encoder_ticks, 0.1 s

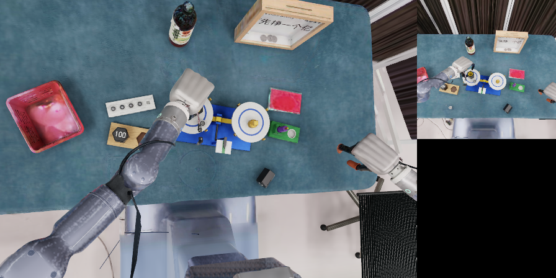R joints 55 -60 -53 -76 -88 91 16, 325 -375 151, -18 19 -97, 72 69 0, 36, tips -14 94 125, -27 130 139, -29 76 89, -43 78 74, -58 79 61. L joints -52 -74 -37 -88 -1 13 84, 473 88 161, -25 -34 -91, 82 -57 -1, 44, tips 7 90 126, 26 127 144, 23 80 76, 40 82 68, 57 81 60. Camera 350 246 894, 5 -25 -97, -3 -97 25
2671,1367,1442,1179,1043,3082,2232,36,-14,94,125,-27,130,139,-29,76,89,-43,78,74,-58,79,61,1455,1208,1627,1043,2032,2191,3004,44,7,90,126,26,127,144,23,80,76,40,82,68,57,81,60

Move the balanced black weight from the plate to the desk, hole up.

2671,1367,1442,1179,1043,3082,2232,40,-14,95,124,-27,130,139,-29,76,89,-43,78,74,-58,79,61,1458,1191,1625,1003,2042,2283,3003,52,7,90,126,26,127,144,23,80,76,40,82,68,57,81,60
